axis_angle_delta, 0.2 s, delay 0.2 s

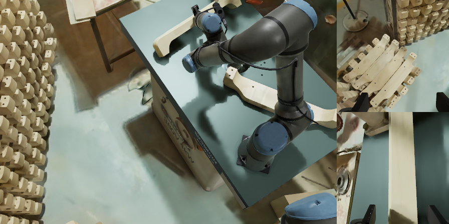R 419 -856 95, 28 -65 -70, -64 42 -64, 71. L 373 357 435, 51 3 -86, 0 -100 -3, 87. Camera 241 174 1240, 13 -40 -91, -95 -31 0

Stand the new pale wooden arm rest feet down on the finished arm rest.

right position: 1.5 -2.8 -3.5; rotation: 0.55 0.03 0.84 1.1; gripper: 7.1
